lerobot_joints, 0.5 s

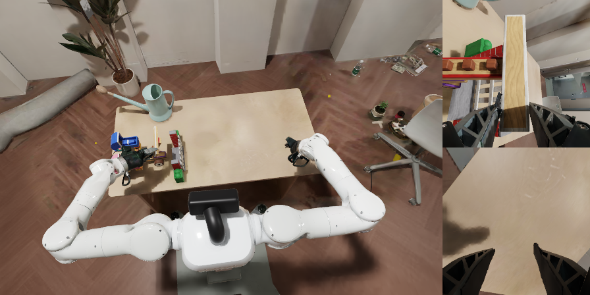R joints -5 -2 -10 -103 -24 -21 44, 432 -394 152, 41 10 -91, 64 67 37, 46. L joints -33 3 56 -99 -134 36 -19, 428 284 219, 56 -72 -42, 4 -48 88, 31. Camera -138 -21 1304, 46 -1 -89, -6 -100 -2
{"right_j1.pos": -5.3, "right_j2.pos": -2.2, "right_j3.pos": -10.2, "right_j4.pos": -102.7, "right_j5.pos": -24.0, "right_j6.pos": -21.2, "right_j7.pos": 44.4, "right_grip.pos": 56, "left_j1.pos": -32.7, "left_j2.pos": 3.1, "left_j3.pos": 55.7, "left_j4.pos": -98.8, "left_j5.pos": -133.5, "left_j6.pos": 36.2, "left_j7.pos": -18.7, "left_grip.pos": 38}

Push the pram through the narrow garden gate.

{"right_j1.pos": -5.3, "right_j2.pos": -2.2, "right_j3.pos": -10.2, "right_j4.pos": -102.7, "right_j5.pos": -24.0, "right_j6.pos": -21.2, "right_j7.pos": 44.4, "right_grip.pos": 57, "left_j1.pos": -33.2, "left_j2.pos": 3.4, "left_j3.pos": 54.7, "left_j4.pos": -101.1, "left_j5.pos": -133.9, "left_j6.pos": 35.6, "left_j7.pos": -13.8, "left_grip.pos": 0}
